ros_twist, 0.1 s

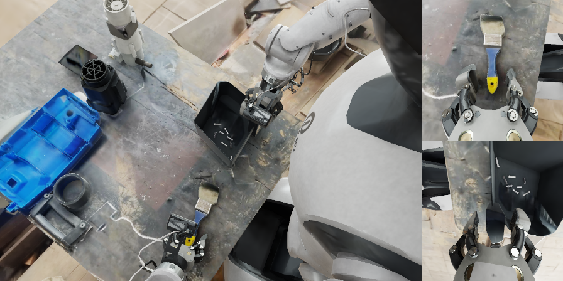R 237 -222 91, 8 40 -91, 99 -12 4, 74. L 273 143 23, 5 -77 -63, -100 -7 1, 60. Camera 165 254 984, 17 -37 -92, -91 -41 0

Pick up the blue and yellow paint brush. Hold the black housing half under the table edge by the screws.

right_twist: {linear: {x: -0.007, y: 0.003, z: 0.070}, angular: {x: 0.00, y: 0.00, z: 0.00}}
right_gripper: {position: 0.074}
left_twist: {linear: {x: -0.003, y: 0.020, z: 0.090}, angular: {x: 0.00, y: 0.00, z: 0.00}}
left_gripper: {position: 0.060}
